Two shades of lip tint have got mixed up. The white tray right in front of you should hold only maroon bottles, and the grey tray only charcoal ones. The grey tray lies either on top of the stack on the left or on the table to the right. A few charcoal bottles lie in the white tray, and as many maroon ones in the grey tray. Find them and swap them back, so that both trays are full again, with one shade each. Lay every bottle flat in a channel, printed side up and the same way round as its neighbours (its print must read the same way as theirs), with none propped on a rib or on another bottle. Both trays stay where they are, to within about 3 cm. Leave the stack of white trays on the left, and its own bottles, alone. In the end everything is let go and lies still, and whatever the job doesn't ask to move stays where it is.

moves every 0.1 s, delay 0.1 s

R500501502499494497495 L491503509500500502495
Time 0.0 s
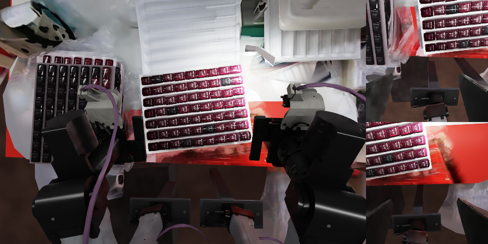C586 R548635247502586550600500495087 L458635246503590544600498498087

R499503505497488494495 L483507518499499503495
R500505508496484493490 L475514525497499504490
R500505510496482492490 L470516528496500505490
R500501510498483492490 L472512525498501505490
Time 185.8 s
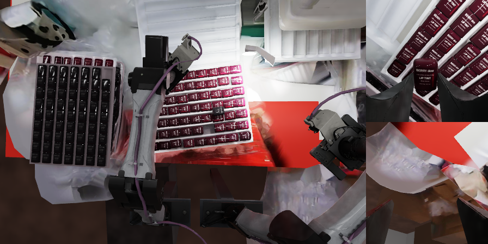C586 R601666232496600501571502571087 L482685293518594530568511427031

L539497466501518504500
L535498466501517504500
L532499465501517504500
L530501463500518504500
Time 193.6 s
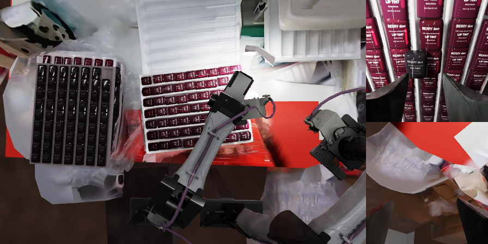C586 R601666232496600501571502571087 L526697266522598500510498401045

L502498514504500498500
L502498511503501498500
L502497511503501498500
L503497510503501498500
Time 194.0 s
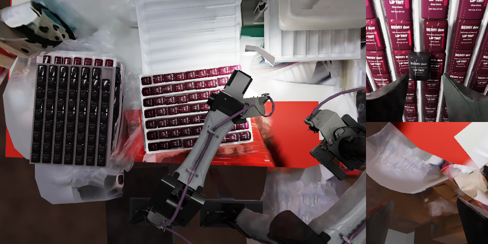C586 R601666232496600501571502571087 L526698267523597501510498401045

L502496510503500498500
L503496510503500498500
L502496508503500499500
L503496507
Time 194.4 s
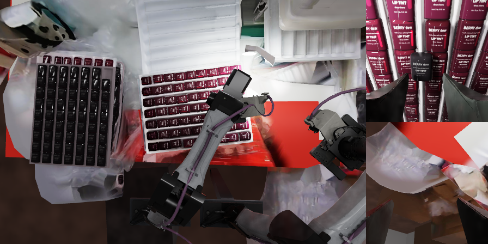C586 R601666232496600501571502571087 L526698268523597501510499401045

L502496505
L501497503
L500499502
hold
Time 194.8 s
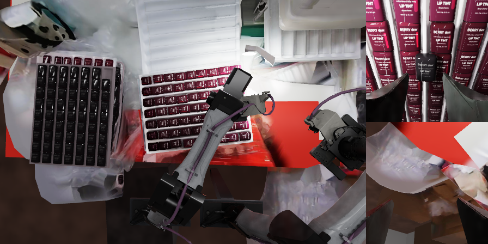C586 R601666232496600501571502571087 L526698269524597503510501400045

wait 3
L499502500
L499505500499500501500
L498509499
L498511498497500502500
L497511498497500502500
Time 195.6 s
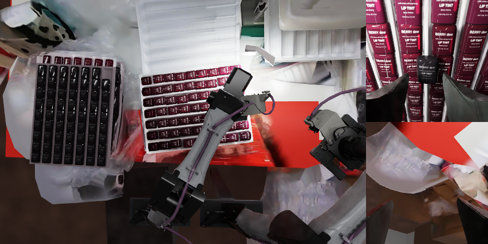C586 R601666232496600501571502571087 L527699270524597503510501400045

L497511498497500502500
L498508499
L498506499
L499502500
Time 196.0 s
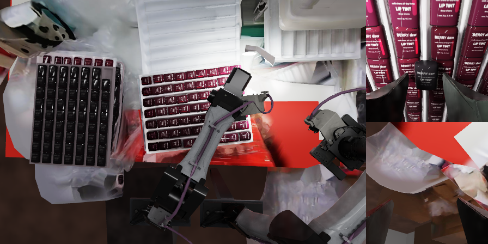C586 R601666232496600501571502571087 L526702269523597500510498400045

L500498500501500500500
L499498500
hold
L499499499
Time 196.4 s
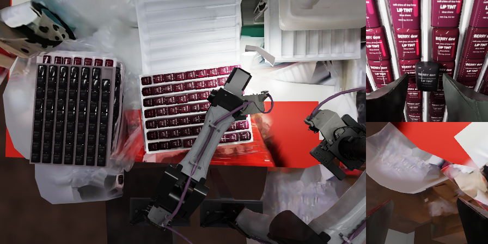C586 R601666232496600501571502571087 L526702270523597501509499400045

L499499499
L498499499
L498499499
L498499499
L499499499
L499499499
L499499498
L499499498
L499499498
L499499498
L499499498499500500495
L499499498499500500495
L499499499500500500490
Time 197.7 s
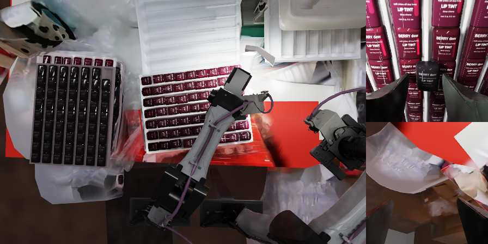C586 R601666232496600501571502571087 L526702270523597501510499400043

L499499499500500500490
L500499499500500500490
L500498500500500500490
L500498500500500500490
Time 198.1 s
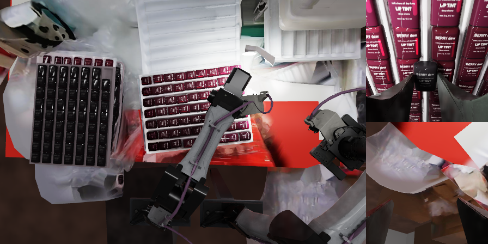C586 R601666232496600501571502571087 L526703270522597501510498400031

L500498500500500500495
L500498500500500500495
L501489502502500498495
L502480504505500497505
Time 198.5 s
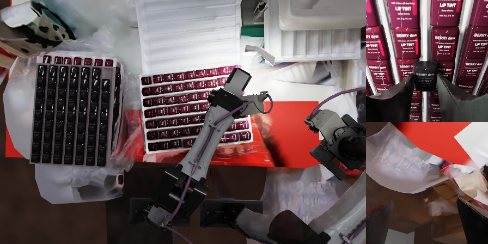C586 R601666232496600501571502571087 L526703269522597500510498400030

L502478503505500497500
L501480500503500498500
L500484499502500498500
L500486500503500498500
